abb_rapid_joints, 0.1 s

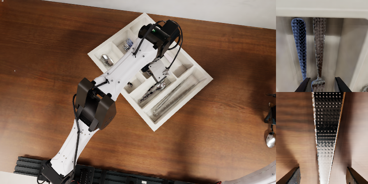R joints -41 136 106 -67 5 -39, 310 -534 14, -16 1 -99, -3 -100 -1, 45. L joints -32 147 142 -79 -15 99, 465 24 75, 19 18 -97, -77 64 -3, 24. Camera 152 6 747, 26 4 -96, 15 -99 0
T_ROB_R: MoveAbsJ [-40.5,136.1,105.7,-67.1,5.2,-38.8], vmax, fine, tool0;
T_ROB_R: g_MoveTo 44.8;
T_ROB_L: MoveAbsJ [-31.9,147.5,141.9,-79.0,-15.3,99.1], vmax, fine, tool0;
T_ROB_L: g_MoveTo 24.1;

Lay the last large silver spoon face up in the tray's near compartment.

T_ROB_R: MoveAbsJ [-40.9,134.4,102.4,-65.2,5.4,-39.1], vmax, fine, tool0;
T_ROB_R: g_MoveTo 46.0;
T_ROB_L: MoveAbsJ [-31.9,148.0,146.8,-82.1,-15.0,99.1], vmax, fine, tool0;
T_ROB_L: g_MoveTo 22.7;
